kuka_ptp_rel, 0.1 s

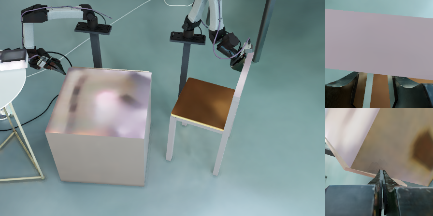R joints -60 171 92 -70 -61 -110, 232 -425 423, 55 79 -26, 51 -56 -65, 0. L joints 43 106 33 38 -34 -21, 222 609 595, 11 87 -48, 99 -13 0, 33. Camera 1708 303 1802, -68 -6 -73, -12 99 4

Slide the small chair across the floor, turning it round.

L: PTP_REL {A1 0.03, A2 0.14, A3 -0.01, A4 -0.39, A5 -0.40, A6 -0.29}
L: GRIP(0.0)
